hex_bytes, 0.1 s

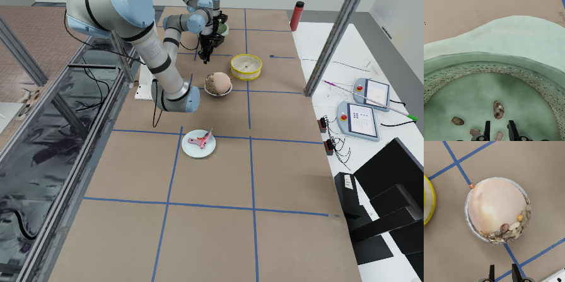R -32 784 1151, 0 100 0, -56 0 -83, 27. L 19 942 1714, 0 100 0, -41 0 -91, 28. Camera 995, 0 82 58, 100 0 0

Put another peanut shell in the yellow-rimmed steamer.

800800800800800800AF48037FC7FC800800800AD0
